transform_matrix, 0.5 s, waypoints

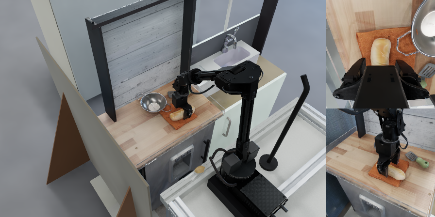R 279 -20 31, 1 -1 -100, 99 -10 1, 55. Camera -215 431 829, 52 -39 -76, -60 -80 0
matrix: 0.103 0.995 0.006 0.279 0.995 -0.103 -0.011 -0.020 -0.010 0.007 -1.000 0.031; gripper: 0.055

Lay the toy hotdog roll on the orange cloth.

matrix: 0.103 0.995 0.005 0.275 0.995 -0.103 -0.011 -0.020 -0.010 0.006 -1.000 0.073; gripper: 0.056
